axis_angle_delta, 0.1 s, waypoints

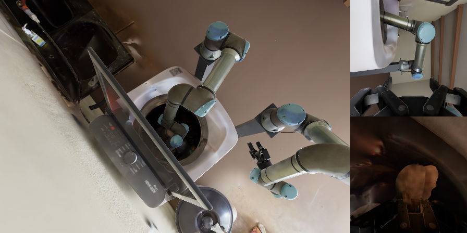R 701 -3 264, 50 -13 -86, 61 -65 46, 27. L 213 319 666, -21 -98 5, -11 7 99, 88. Camera 607 87 1806, -11 -14 -98, -79 61 0

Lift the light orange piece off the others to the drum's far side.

right position: 0.4 -0.5 0.1; rotation: -0.64 -0.77 0.06 1.1; gripper: 0.0
left position: 0.0 0.0 0.0; rotation: -0.17 -0.99 0.00 0.2
